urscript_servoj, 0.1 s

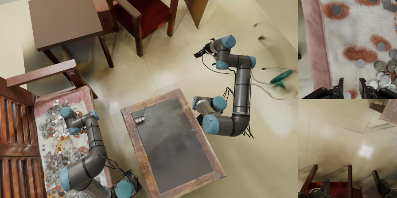R joints 44 -127 110 -96 -70 -41, 373 -540 438, 50 -3 -86, 2 100 -3, 87. L joints 77 -63 96 -123 -90 14, 633 469 74, 0 0 -100, 45 89 0, 32. Camera 6 259 1505, 28 -24 -93, -64 -76 0
servoj([0.7736, -2.2223, 1.9169, -1.6714, -1.2288, -0.7150]) # right
rq_move(1) # right
servoj([1.3484, -1.1026, 1.6785, -2.1395, -1.5703, 0.2528]) # left
rq_move(162) # left

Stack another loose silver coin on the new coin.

servoj([1.5373, -1.0473, 1.6520, -2.1690, -1.5725, 0.1687]) # left
rq_move(163) # left
